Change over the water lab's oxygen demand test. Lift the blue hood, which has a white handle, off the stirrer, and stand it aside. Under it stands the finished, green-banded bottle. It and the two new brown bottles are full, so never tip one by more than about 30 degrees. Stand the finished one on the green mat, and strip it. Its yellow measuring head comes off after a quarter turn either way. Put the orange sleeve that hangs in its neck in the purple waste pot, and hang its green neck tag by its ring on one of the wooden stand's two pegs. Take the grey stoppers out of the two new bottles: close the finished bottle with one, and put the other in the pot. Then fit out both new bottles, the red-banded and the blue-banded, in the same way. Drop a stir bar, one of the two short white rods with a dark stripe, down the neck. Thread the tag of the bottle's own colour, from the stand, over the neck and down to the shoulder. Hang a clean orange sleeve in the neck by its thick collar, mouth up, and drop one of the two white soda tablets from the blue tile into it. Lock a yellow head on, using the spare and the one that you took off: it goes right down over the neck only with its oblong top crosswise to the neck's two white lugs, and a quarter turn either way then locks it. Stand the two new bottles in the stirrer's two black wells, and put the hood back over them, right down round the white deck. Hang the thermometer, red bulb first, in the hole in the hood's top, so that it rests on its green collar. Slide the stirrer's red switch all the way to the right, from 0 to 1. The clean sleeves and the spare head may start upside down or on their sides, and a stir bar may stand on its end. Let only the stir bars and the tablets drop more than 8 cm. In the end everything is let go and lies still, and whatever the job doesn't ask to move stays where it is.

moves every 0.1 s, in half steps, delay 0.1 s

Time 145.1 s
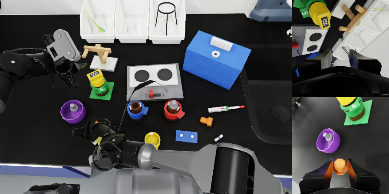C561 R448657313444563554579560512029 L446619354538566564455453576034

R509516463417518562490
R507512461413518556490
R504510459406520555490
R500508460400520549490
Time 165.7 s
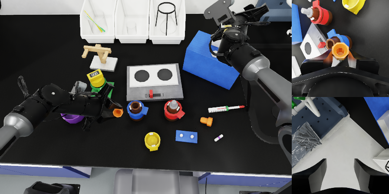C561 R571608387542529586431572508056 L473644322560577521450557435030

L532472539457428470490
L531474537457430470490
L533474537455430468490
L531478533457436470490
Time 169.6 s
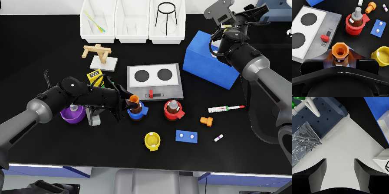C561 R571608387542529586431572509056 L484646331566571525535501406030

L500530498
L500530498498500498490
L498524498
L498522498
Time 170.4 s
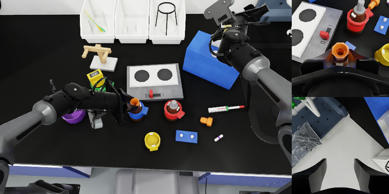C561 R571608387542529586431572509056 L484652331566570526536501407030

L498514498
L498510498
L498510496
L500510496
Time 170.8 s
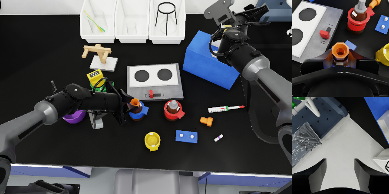C561 R571608387542529586431572509056 L484653331566570527536502407030

L500510496
L498510496
L498510496
L498510496
L498510496
L498510496
L500510496
L500510496
L498510496
R494510476496484504474 L498510496494500499527
R486522453493466509474 L498510496494500499527
R471550418485446517486 L498510496496502498523
R455572400482436524500 L499508494
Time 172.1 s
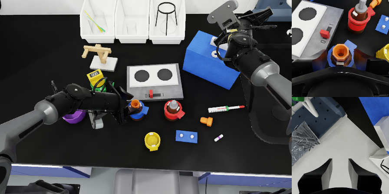C561 R571609381533532589429570501032 L484653331566570527536501407054

R440590389480434528500 L497482492500502498500
R430600386479438532500 L495458490502502496500
R422604391477442536500 L487442489
R418604393475448540500 L481436490
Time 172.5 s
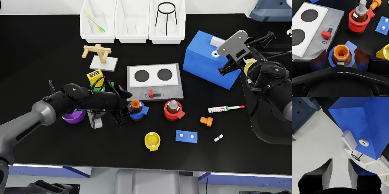C561 R565620363498542591427561470031 L483650332567569528537502407056

R414602395474452545500 L455436494502492498500
R413600397472454545500 L434434498506484495500
R411600398468454545500 L409426510515470493500
R409600398466454545500 L393420518523462490500
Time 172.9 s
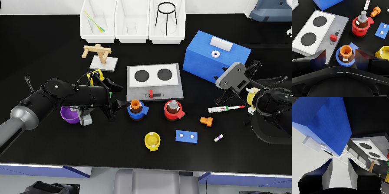C561 R554635345467551580431545443031 L476638332566566536542506410056

R408590392464454545500 L389428514527458490500
R406582390462456548500 L392434510527460492500
R414566393464458545500 L408446504525464492500
R421552399468462541500 L420454501524468494500
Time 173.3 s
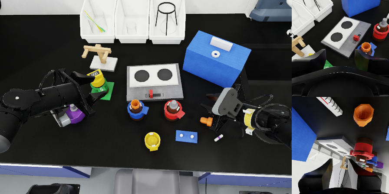C561 R542648327441557558445525420031 L457625335558555560562518424056

R432538412473466537500 L434464498518472496500
R437530419475470534500 L444470497516476497500
R446522437479478532500 L453478492512480499500
R451516448479484530500 L461486489512484501500
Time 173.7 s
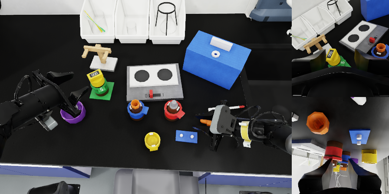C561 R534656313427557537463513408031 L446618333548546575573526437056

R454514462482488528500 L477494494506490501500
R457516470484490524500 L488502501
R464508479486496523500 L495506507
R469498487486504523500 L495508509
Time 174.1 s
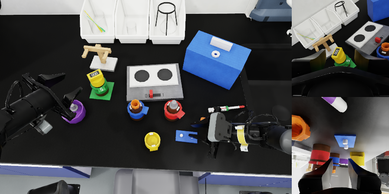C561 R531660308423558528474511404031 L443615331543543579575531442056

R473492490484508526500 L495508509
R475492494484510526500 L495508509
R477492494484508526500 L495510509
R477490494484508526500 L495510509
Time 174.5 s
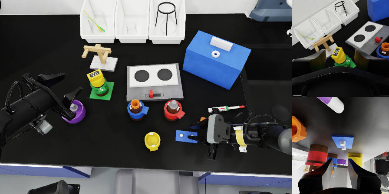C561 R530661307423558526475511404031 L443615331543543579575531442056

R477490494484510526500 L495508509
R478490496484510526500 L495508509
R477490494484510526500 L495508509
R478490496484510526500 L497508508
R478490496484510526500 L497508508
R478490496484508526500 L497508508
R478488496484508526500 L495508509
R478488496484510526500 L495508509
R478488496486510525500 L495508509
R478488496486510523500 L497508508
R478488496486510523500 L497508508
R478488496484510526500 L497508508
R478488496484510526500 L495508509
R478488496486510523500 L495508509
R478488496486510523500 L497506506
R478488496484510524500 L499504506
R478488498484510526500 L497504506
R478488498486510525500 L497506506
R478488496486510523500 L497504506
R478488496486510523500 L497504506
R478488496484510524500 L497504506
R478488498484510524500 L499504506
R478488498486510523500 L499504506
R478488498486510523500 L497504506
R480488496486508523500 L497504506
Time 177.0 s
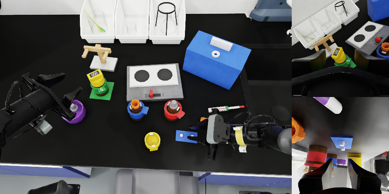C561 R530661307423558526475510404031 L443615331543543579575531442056

R480488498486510523500 L497504506
R480488498486510523500 L497504506
R472494499484512528500 L497506506
R464500497481514532500 L497506506
R458506498479514536500 L497506506
R458508498479516538500 L497504506
R460506500483516536500 L499504506
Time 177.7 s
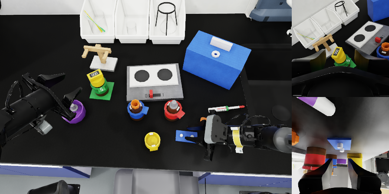C561 R528663307421555525473506404031 L443615331543543579575531442056

R466504501485516531500 L499504506
R470500503487514529500 L497504506
R474500504488512527500 L497504506
R474500504490510523500 L497504506
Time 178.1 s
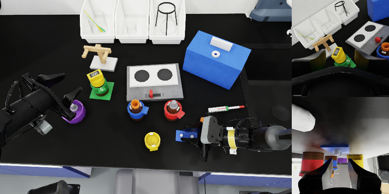C561 R525666307419552526471502404031 L443615331543543579575531442056

R476500506492510521500 L497504506
R476498506494510521500 L497504506
R481492508494512521500 L497504506
R483488508494512523500 L499504506
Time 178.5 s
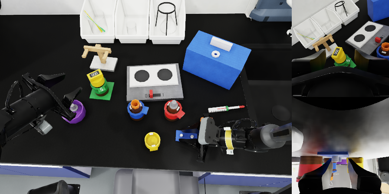C561 R524669307418552525471501404031 L443615331543543579575531442056

R484486505492512523500 L499504506
R484484503492510523500 L497504506
R484484503492510521500 L497504506
R484484503492512521500 L497504506
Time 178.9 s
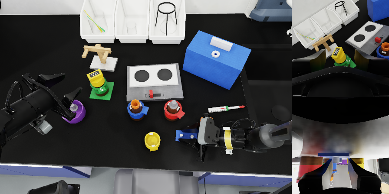C561 R524669307418552526471502404031 L443615331543543579575531442056

R484484503492512521500 L497504506
R484484503492510521500 L497506506
R484484503492510521500 L499504506
R486484503492512521500 L499504506
R486484503492510521500 L497504506
R486484503492510521500 L497506506
R484484503492510521500 L497506506
R484484503492512521469 L497506506
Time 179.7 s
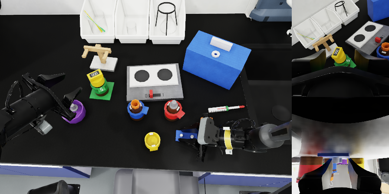C561 R524669307418552526471501404031 L443615331543543579575531442056

R486484503492510521469 L497504506
R486484503492510521484 L497504506
R486484503492512521493 L497504506
R486484503492512521493 L497504506
